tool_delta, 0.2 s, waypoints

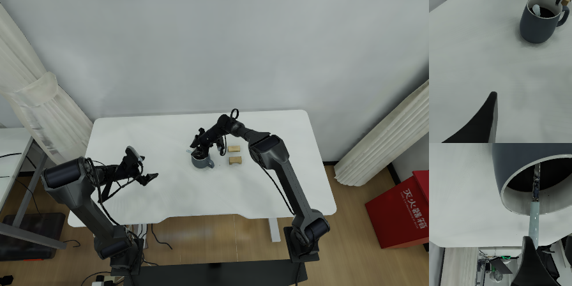R -105 948 545, -65 75 -12, 14 -3 -99, 37. L -289 912 445, 58 66 48, 65 -1 -76, 99. Camera 1079, -1 85 52, 100 1 0

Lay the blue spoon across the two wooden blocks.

R497492515502499500499 L500500500500500500501
